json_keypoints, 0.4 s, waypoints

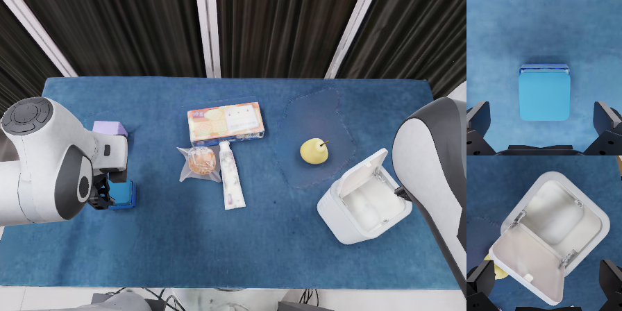R 329 -269 317, 0 0 -100, -98 21 -1, 85. L 305 314 125, 1 -1 -100, -99 -17 -1, 85. Camera 110 11 853, 37 4 -93, 10 -100 0
{"right": {"points": [328.0, -268.6, 437.0, 380.0, -279.6, 317.3, 277.2, -258.1, 316.7]}, "left": {"points": [303.1, 314.6, 245.4, 252.9, 304.8, 124.8, 356.3, 322.6, 126.0]}}

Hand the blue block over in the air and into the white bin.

{"right": {"points": [317.6, -269.2, 433.9, 368.6, -281.0, 313.8, 266.5, -256.8, 313.9]}, "left": {"points": [301.0, 326.1, 219.1, 248.6, 318.1, 99.4, 352.2, 334.8, 98.8]}}
